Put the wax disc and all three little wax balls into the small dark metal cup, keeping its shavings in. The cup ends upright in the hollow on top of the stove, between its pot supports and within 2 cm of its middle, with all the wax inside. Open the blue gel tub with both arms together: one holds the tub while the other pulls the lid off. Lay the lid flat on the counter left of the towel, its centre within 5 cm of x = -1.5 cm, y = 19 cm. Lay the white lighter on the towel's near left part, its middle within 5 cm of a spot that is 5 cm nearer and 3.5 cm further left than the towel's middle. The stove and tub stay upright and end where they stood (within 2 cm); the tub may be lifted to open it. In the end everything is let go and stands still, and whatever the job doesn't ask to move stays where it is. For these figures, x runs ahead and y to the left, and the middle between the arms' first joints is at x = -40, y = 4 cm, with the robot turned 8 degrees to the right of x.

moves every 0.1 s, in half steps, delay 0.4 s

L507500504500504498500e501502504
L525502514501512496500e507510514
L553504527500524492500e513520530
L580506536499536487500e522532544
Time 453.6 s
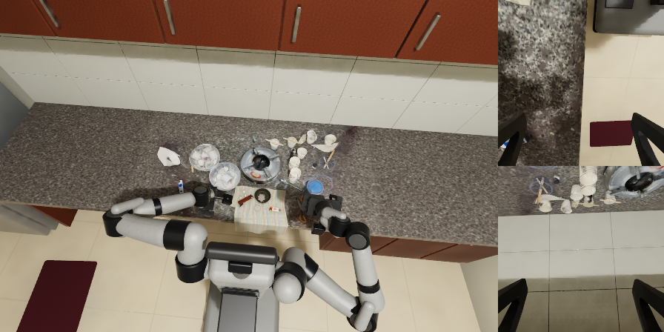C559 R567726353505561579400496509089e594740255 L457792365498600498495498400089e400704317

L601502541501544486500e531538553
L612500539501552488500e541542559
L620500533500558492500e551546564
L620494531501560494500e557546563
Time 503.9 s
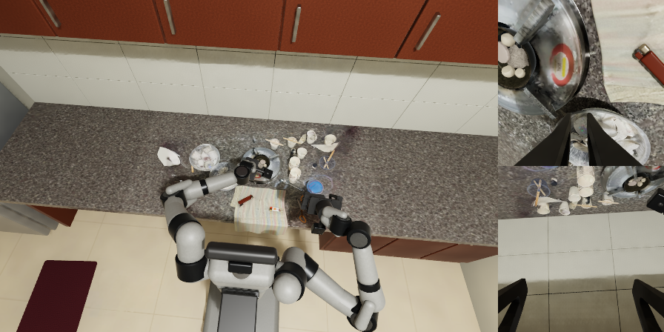C559 R567726354502562579401492509089e595740256 L505791410507597524469525408013e432730347

R510472537501502537500e512500528
R511472542501502539500e513498530
R512470546498504541500e514496534
R513472550496504544500e514496536
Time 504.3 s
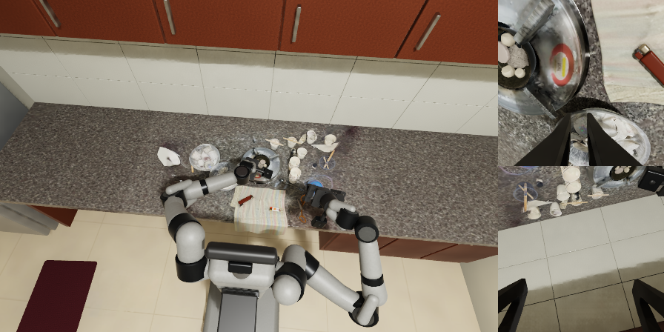C559 R568723359493561579404474511089e596741260 L505791410507597524469525408013e432730347

R520474554495506546500e514494536
R524478555493508546500e514494536
R523482559493508546500e513492538
R526486564491510547500e513490540
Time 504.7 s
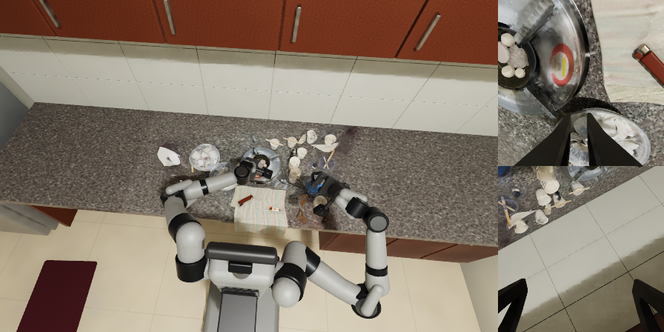C559 R571720368478559578416448515089e599741266 L505791410507597524469525408013e432730347

R527492566487510546500e513486540
R527498566485512546500e511484542
R527504566483514543500e511482540
R525514566482514543500e509482539
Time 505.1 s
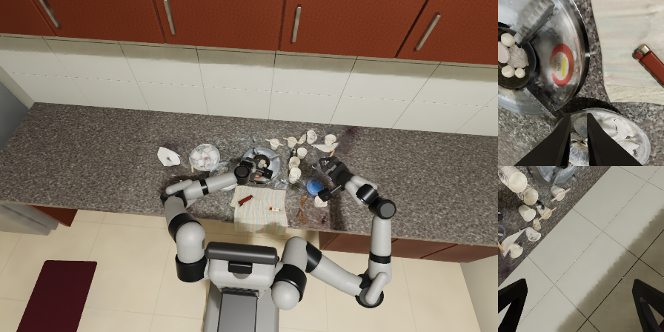C559 R577718380464555576439425525089e602740273 L505791410507597524469525408013e432730347

R525526566478514542500e507480539
R524534563476516540500e508476537
R525540557473518535500e506474534
R522548553472518530500e505474532
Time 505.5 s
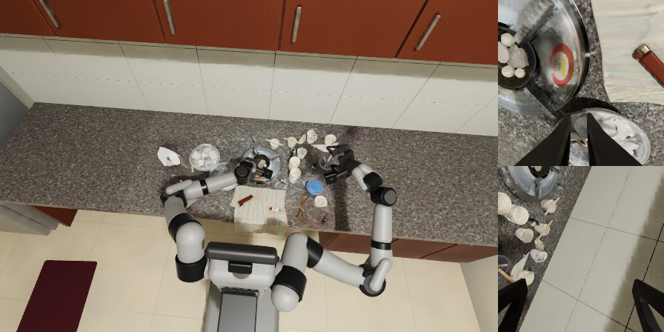C559 R582722394454552572469414541089e604737281 L505791410507597524469525408013e432730347

R522556546471520528500e503474532
R520562538469522527500e502472527
R520566529468522523500e502472525
R522572520467520519500e501472523
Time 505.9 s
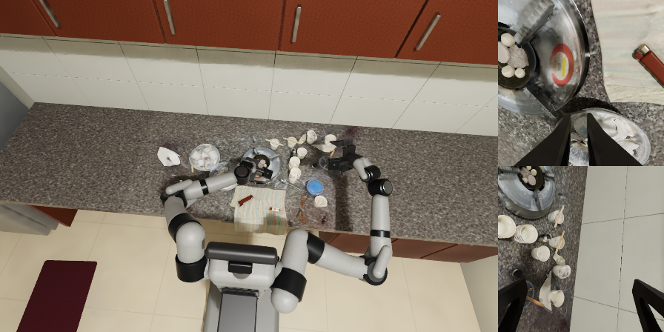C559 R587733406448553567498421561089e605733288 L505791410507597524469525408013e432730347

R522572511467522517500e499472520
R522572503468522513500e500470516
R522572493469522509500e499470514
R526570486470522507500e497472512
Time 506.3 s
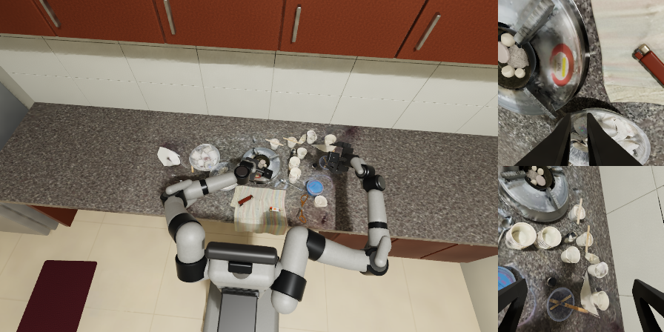C559 R591751413447560560520441578089e605728294 L505791410507597524469525408013e432730347

R526566479470520505500e497474512
R527562474470520503500e498474510
R527554472473520502500e496476507
R528548470478518499500e497478505
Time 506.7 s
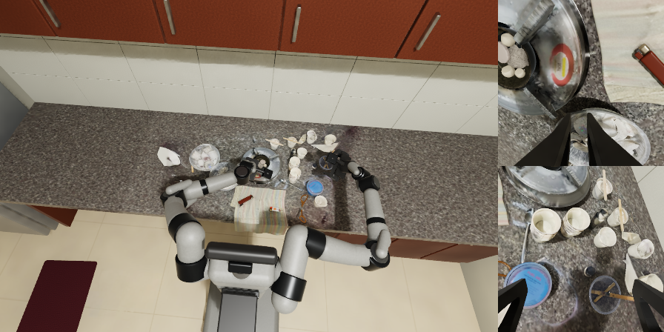C559 R594769411449569551537465586089e605723297 L505791410507597524469525408013e432730347

R529544466480516497500e497478503
R527538465480514497500e498480501
R526530469482514498500e498484501
R521522474486512499500e498486501
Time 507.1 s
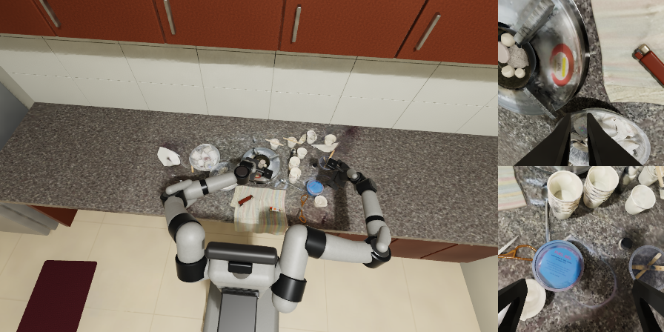C559 R598784404453579540549485586089e604719299 L505791410507597524469525408013e432730347

R518518478490510498500e498488500
R516512483492508498500e498492500
R512504493496506499500e500494500
R508498500e500496500
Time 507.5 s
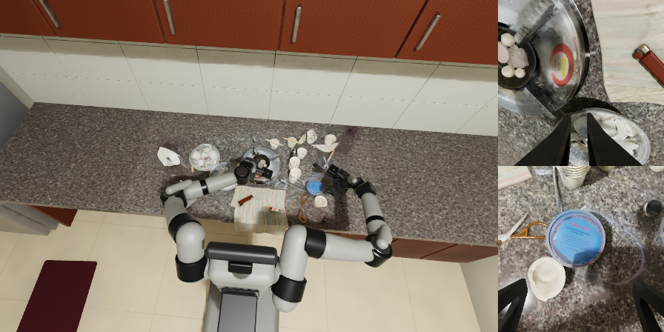C559 R602793397457585532556497583089e604716299 L505791410507597524469525408013e432730347

hold
hold
hold
hold
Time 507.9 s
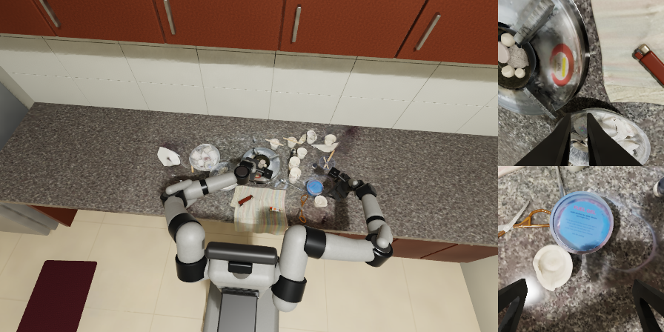C559 R605796394459586529559500581089e603714299 L505791410507597524469525408013e432730347

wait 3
R493524496500512500500
R485548494500522500500
R483540492500514500500
R483538494498510501500
R483534504500512500500
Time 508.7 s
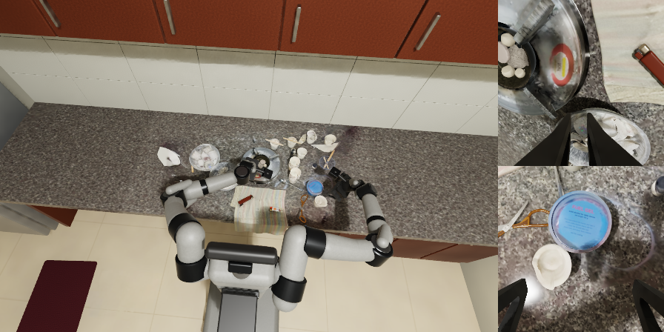C559 R606796394460586531561500579089e603714299 L505791410507597524469525408013e432730347

R478534507502510500500
R474530506
R480524507
R483516510
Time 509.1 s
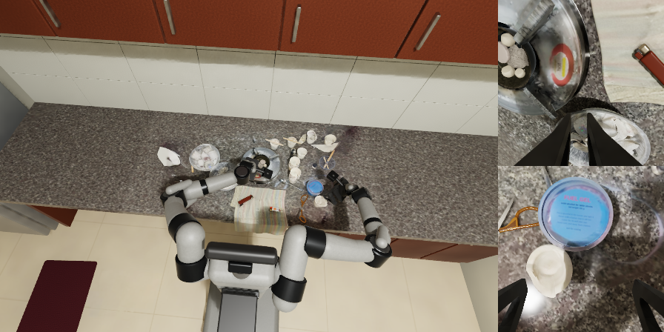C559 R605803393465587535570500571089e603716299 L505791410507597524469525408013e432730347

R489514510
R496514507
R494514509
R493512511
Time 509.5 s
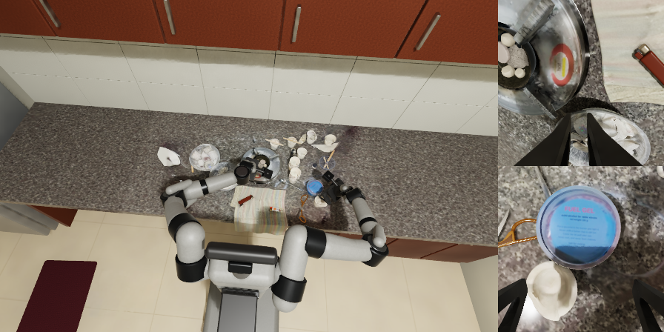C559 R600808395465586536572501569089e603720301 L505791410507597524469525408013e432730347

R496510507
R499506504
R504504501
R504502501
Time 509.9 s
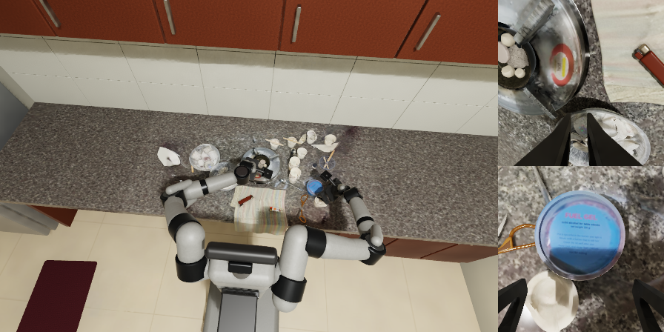C559 R598810396465586536572501569089e602722302 L505791410507597524469525408013e432730347

R504502501
R504502501
hold
hold
hold
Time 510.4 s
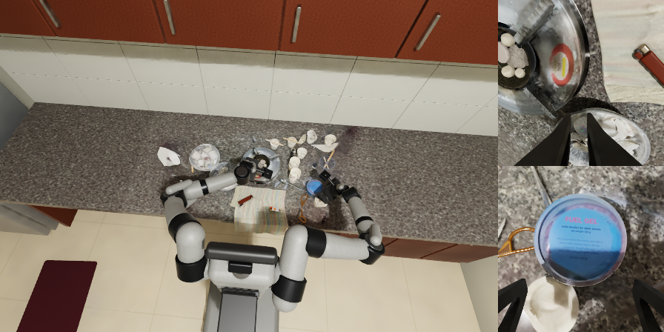C559 R598811397465586536572501569089e602723303 L505791410507597524469525408013e432730347

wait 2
R493512504
R487522509
R488520505
R490514506
R496510509
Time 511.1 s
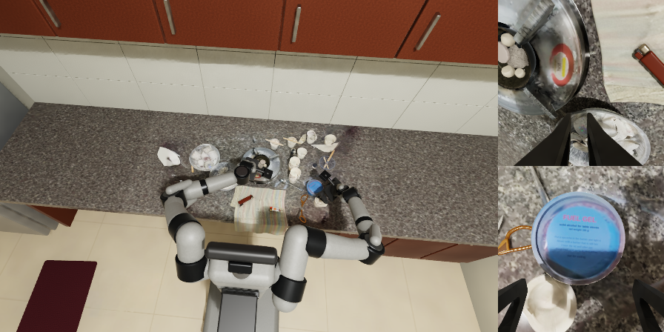C559 R598811397465586537572500569089e602723303 L505791410507597524469525408013e432730347

R493510511
R491508510
R494506507
R494502507
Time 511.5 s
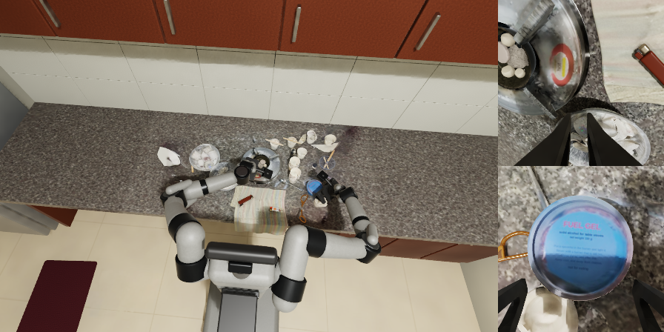C559 R596814399465586536572500569089e601726304 L505791410507597524469525408013e432730347

R494502509
R496500509
R496498507500502500473
R501498502500502500473
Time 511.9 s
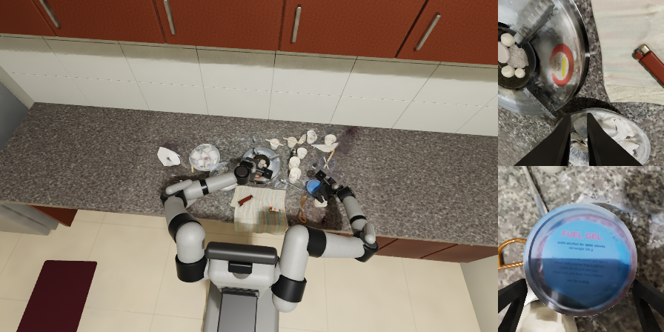C559 R594816400465586536572500569089e600728306 L505791410507597524469525408013e432730347

R501498502500500500478
R500496502500500500478
R500498500500500500478
hold
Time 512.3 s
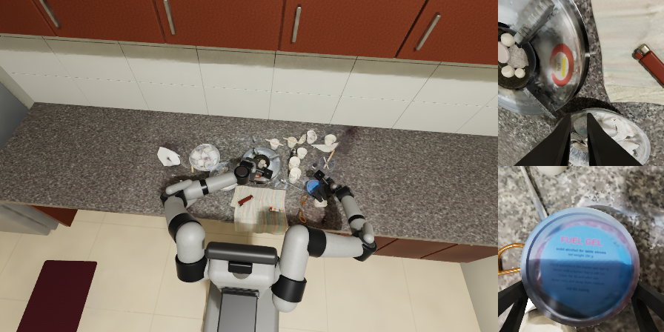C559 R593817401465587536572500569085e599729306 L505791410507597524469525408013e432730347

hold
hold
R500496502
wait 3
R500482502 L471498491505502497540
R500464502 L443496482509506496540
R499450506 L420504481511506496540
R500462508 L445508489506502499540
R497466503 L449502490507504498531
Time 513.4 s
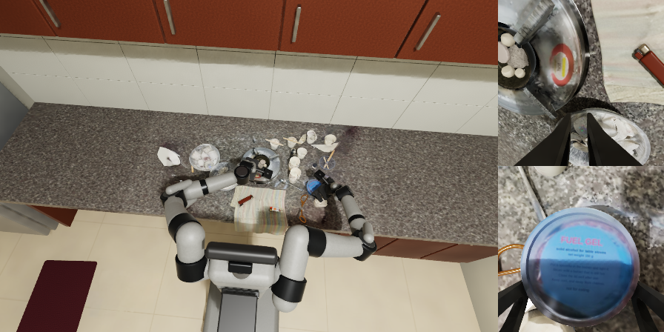C559 R593817401466587536573500569085e599729306 L505790409507597524468525409020e431730346

R495464497 L448496484510508494514
R495452503 L422502481511506496500
R499464504 L443508488506500499500
R489472493 L450502486506502499500
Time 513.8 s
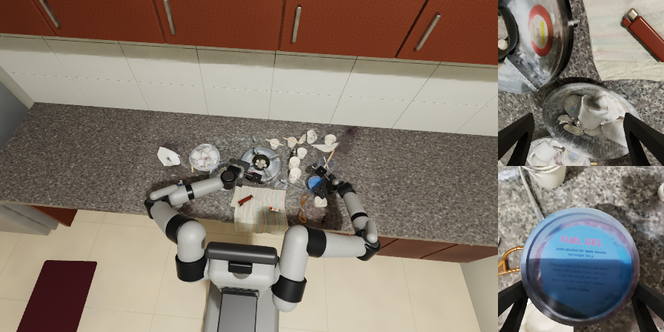C559 R594810402467587537573499568085e600724306 L493790406510595530465531412081e418727339

R482474481 L448496484512508495500
R480466479 L425498480511506496500
R495476488 L442506486
R487482476 L452502484507504498500
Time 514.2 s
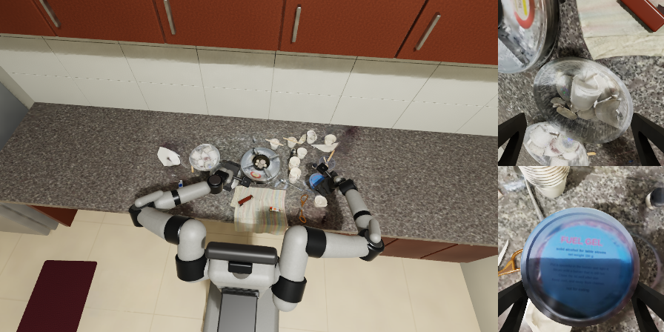C559 R594803403467587537573499568085e601720304 L482790403513593535463537415089e408724330

R471488458 L448496484512510495500
R459490447 L421500479511506496500
R481492467 L443502488506502499500
R471492477500496500490 L460500486505502495500e494458474
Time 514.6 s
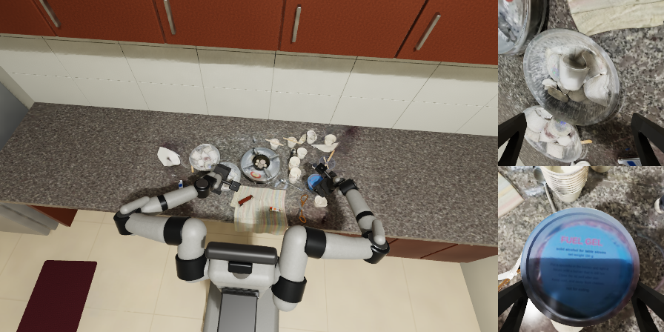C559 R590798399466587536573500569085e602715301 L471789399516590540460543419089e400717321

R448490475500492500490 L462500485507504487500e495456470
R442492474500490502490 L445502491506498491500
R443494490501488502490 L449500500506494491500
R440494500502484500490 L471504493502498482500
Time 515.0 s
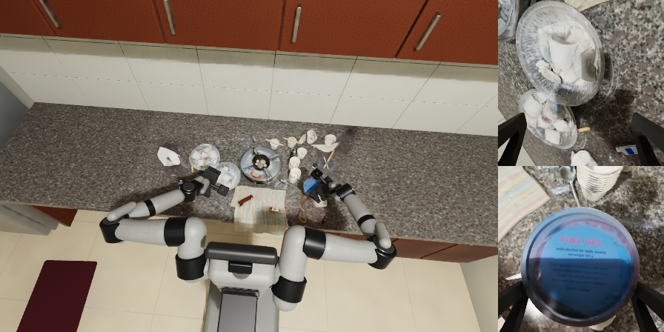C559 R584796391466587536572500569085e604710297 L461788396521587545458549424089e396709313

R435496505500484500490 L471508491500498482500
R418496507500480502490 L465510494500494484500
R421498506500478500490 L475508494501494480500
R421498504500478502490 L477508494501494480500
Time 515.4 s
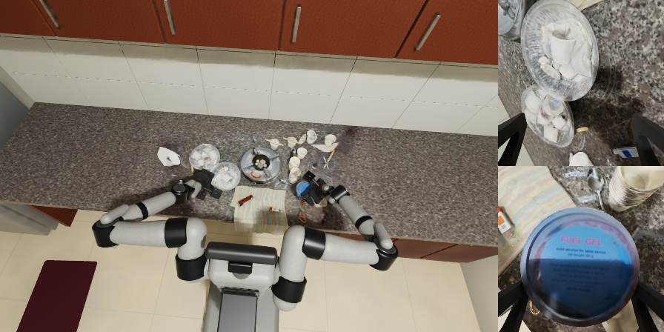C559 R574795387463587533567501574085e603708296 L455788393530583548463556426089e395703308

R419498503501480504490 L476510496499492479500
R419498505500478502490 L478508497497492477500
R421498504500478502490 L481510495497494477500
R419494505500478502490 L481510495497494477500
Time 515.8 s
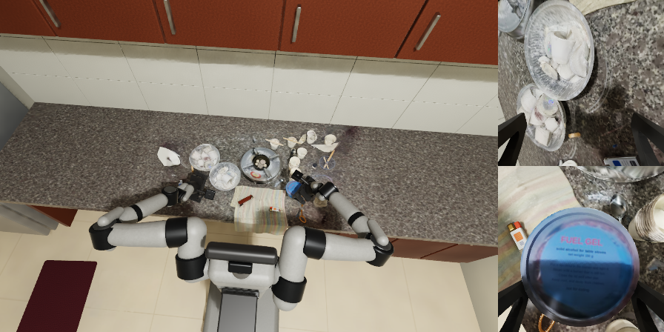C559 R560795389460587528558500582085e602712300 L450789391540578548473560425089e394701306

R419496503500478502490 L482510496498492475500
R421496506500480502490 L482510498497492477500
R421498504500480502490 L482510496497492477500
R421498504500478502490 L486508497498492475500
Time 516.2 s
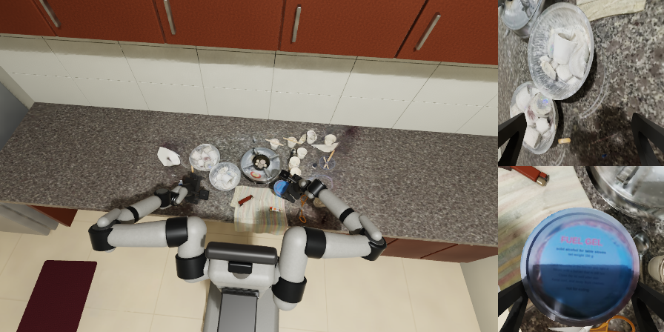C559 R546795390457587523546500589085e600717305 L447791390550571549486562423089e394701305

R425498505500480502490 L488510497498492475500
R424496507500480502490 L488510499498492475500
R422496506500478502490 L494510499496492474500
R425496505500480502490 L494510499496492474500
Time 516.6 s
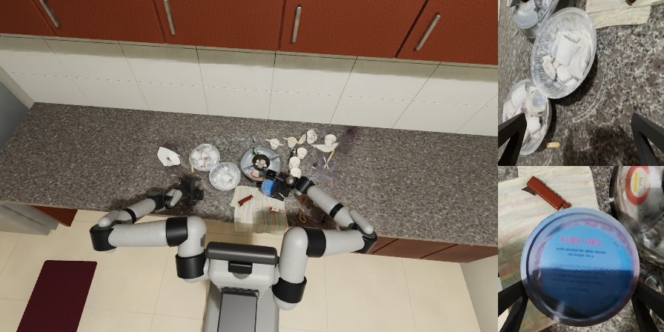C559 R531795390453587517533500594085e596722312 L444792389559563550500562421089e394704306

R423496502500480502490 L494510499498492475500
R421498504500478500490 L492510498498492475500
R425498505500480500490 L495510497497494477500
R423494504500480502490 L494510499495492476500
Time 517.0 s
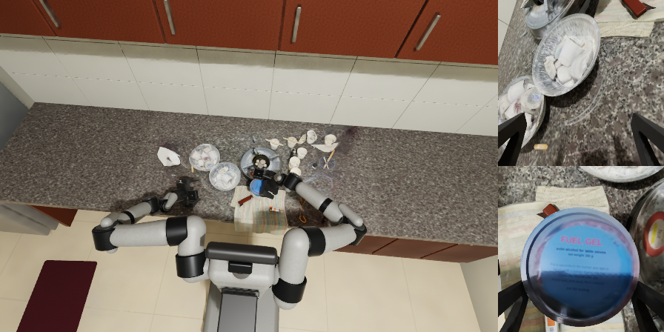C559 R517794392451587510521500598085e591726319 L442793388567554551515558420089e393707306

R421496504500478502490 L494510499496492472500
R423494504500478502490 L495512497496494474500
R418492501500478502490 L496516493493494476500
R419494501500478502490 L497512495496494474500
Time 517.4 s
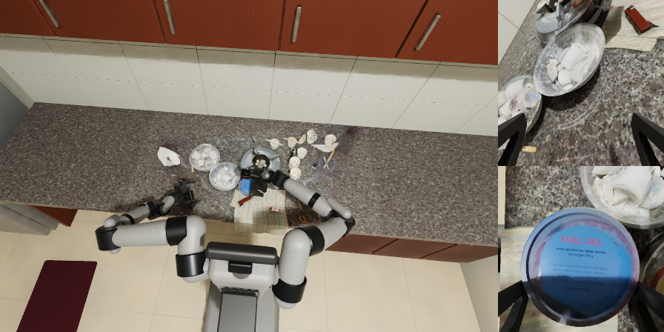C559 R503795393451587504508500600085e583729327 L440794387572543554528552420089e393712307

R421494502500478502490 L497512495496494474500
R420494499500478502490 L497514495496494474500
R418494501500478502490 L495514495496494472500
R420494499500478502490 L495514495496492474500
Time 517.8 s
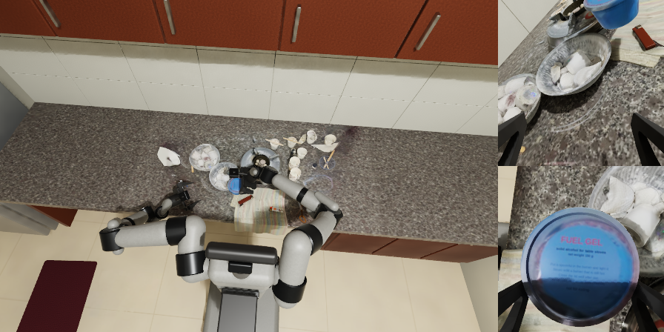C559 R489795394451587497495500600085e574730334 L439795387576532556541544420089e393718308

R420494499500478502490 L496514493493492476500
R420496499500478500490 L496512493494494474500
R420494497500478502490 L493512494496494474500
R417492495500476502490 L495514495496494474500
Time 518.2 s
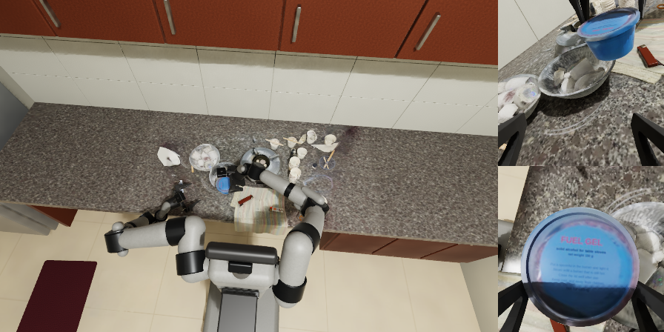C559 R475795396451587491482501598085e562731340 L438797387578519560552533421089e394726308

R419494495500478502490 L495514495496492472500
R427492495500482502490 L495512495497492477500
R430492481500486502490 L494514492494492472500
R435496470500488502490 L489514493496492466500
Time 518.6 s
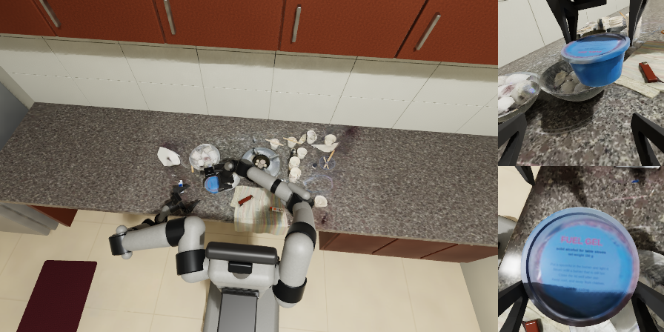C559 R461795396453587484469501595085e550731344 L436798386578507563560520423089e395732307

R457498475498492501490 L494514492497494479500
R464502471 L502514490498498493500
R470506470 L500504498
R469508468
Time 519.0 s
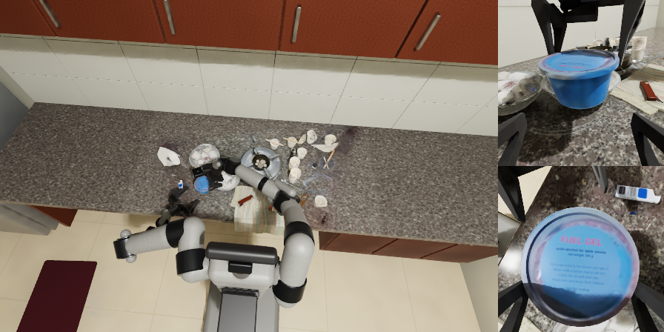C559 R448794396455587481460500592085e538731346 L435799386574494567567505426089e397738306

R474500479
R477496484
R479498483
R478498482
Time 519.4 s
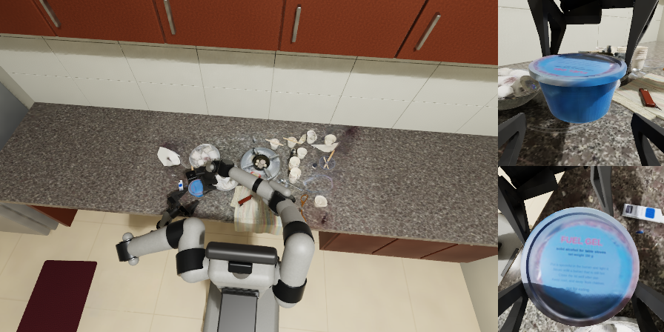C559 R443795391456587478458502591085e534731346 L434801385573491568568500427089e397742304

R478498482
R481498485
R483500486
R483498486
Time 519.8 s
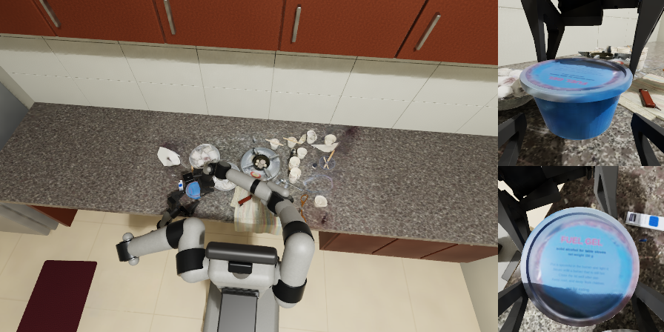C559 R440795389456587479458501591085e532732346 L434801385573490568568500427089e397742304

R483496486
R483498486
R486498488
R490498491
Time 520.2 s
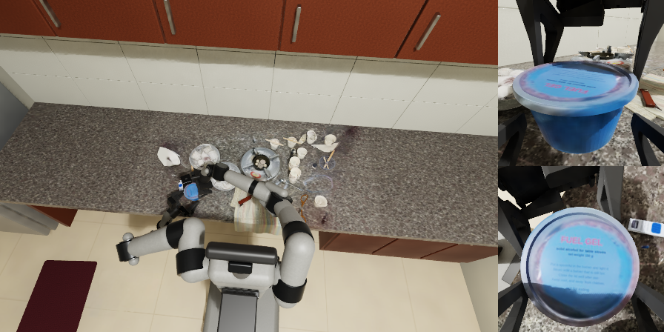C559 R438795387456587478458501591085e531732346 L434801385572490568569500427089e397742304

R491496494
R491498494
R491498494
R491498494
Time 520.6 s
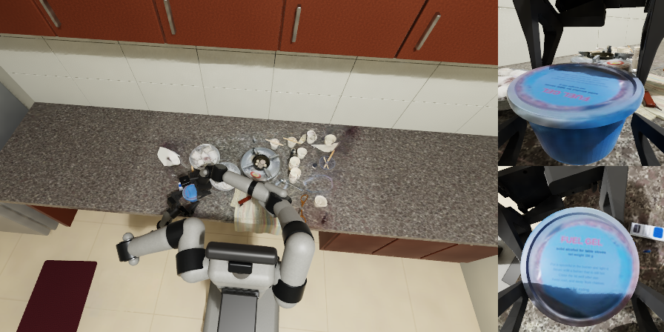C559 R437796386456587479458501591085e531732345 L434801385572490568569500427089e397742304

R493498496
R497498497
hold
hold
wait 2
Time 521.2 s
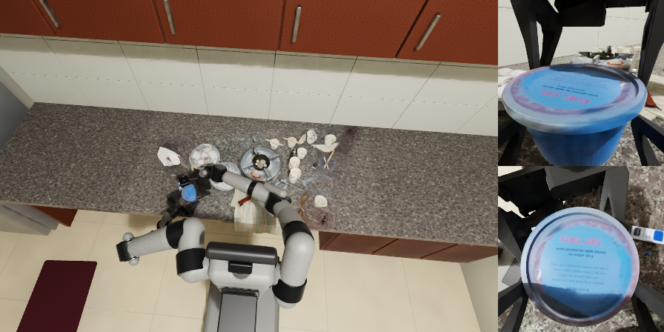C559 R436795385456587478458501591085e530733345 L434801385572490568569500427089e397742304

L500498500500500500466
L500500500500500500466
L500500500500500500480
L502500499500500500485
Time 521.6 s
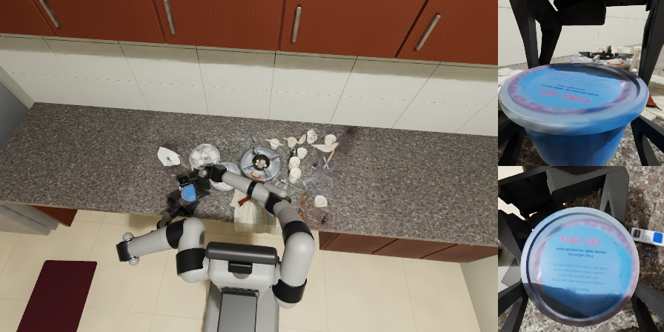C559 R435795385455587478457501590085e530733345 L434801385572490568569500427089e397742304

L502500499500500500485
L502498499500502500485
R500492500
R501484502
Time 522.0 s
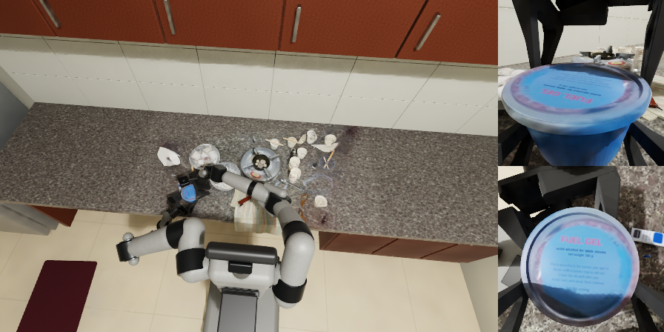C559 R435795385455587478457501590085e530733345 L434801385572490569569500428071e397742304

R502478500
R501472502
R501468504
R499466504 L498504500
R499466504 L497510497
R501466506 L495514497
R501466506 L493516494494498501490
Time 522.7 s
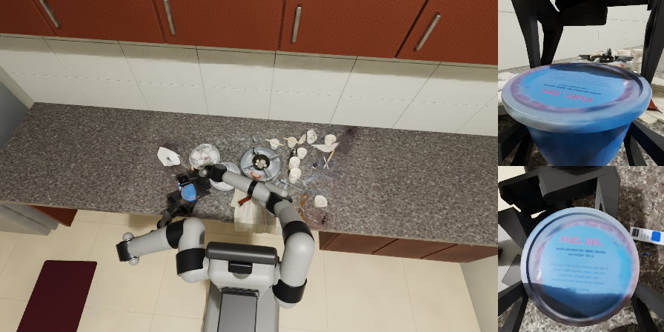C559 R436793385455587479458501591085e531732346 L435800385573489568568501427071e397742305

R500466508 L493518494494496501490
R498466510 L491520494494496501490
R505482503 L493510496
R507492498 L497498503
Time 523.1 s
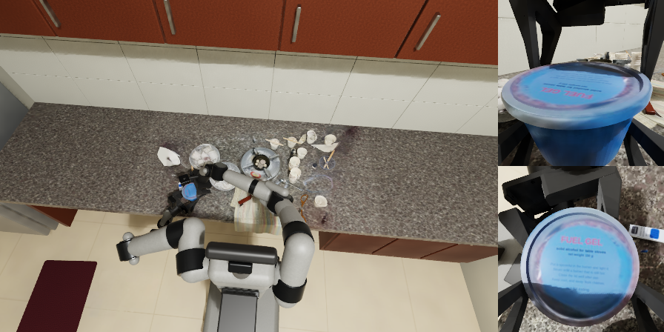C559 R437791385456587478458501591085e532731346 L436798386573487567567502426071e398742305

R507494498 L497496505
R505496497 L499496504
R503496497 L499496504
R503496497 L499496504
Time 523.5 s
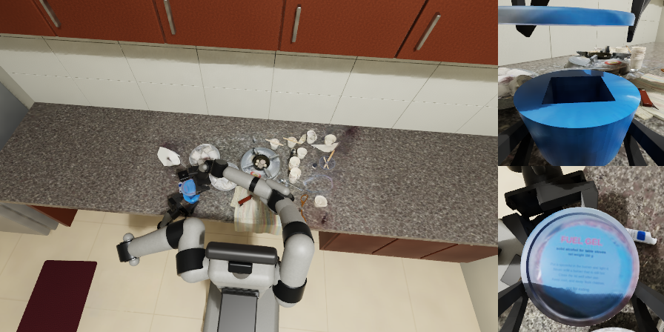C559 R437786387454587480458499591085e532729347 L435802384573490568568499427071e398743304

R503498497 L499496504
R503498497
hold
hold
R529502490500512500490
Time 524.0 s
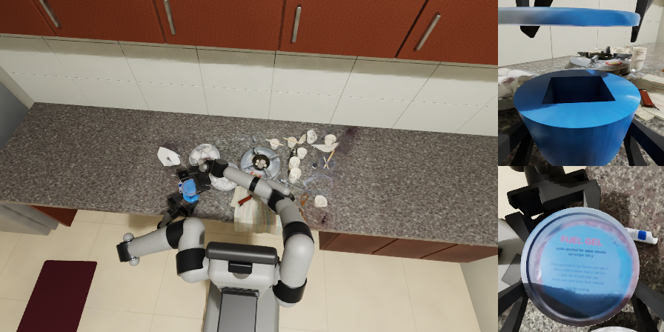C559 R437786387455587479458500591085e533728347 L435801384573490568568500427071e398743304

R558504481500526500490
R554514490502524499490
R557520493500526498490
R561516484500530500490
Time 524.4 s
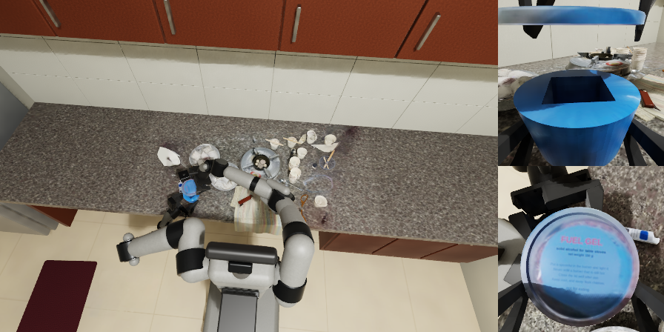C559 R438785386454586479459501591085e534729346 L435801384572489568568500427071e398743304

R547512483500522500490
R554518488500524498490
R559516483502530500490
R545514484500522502490
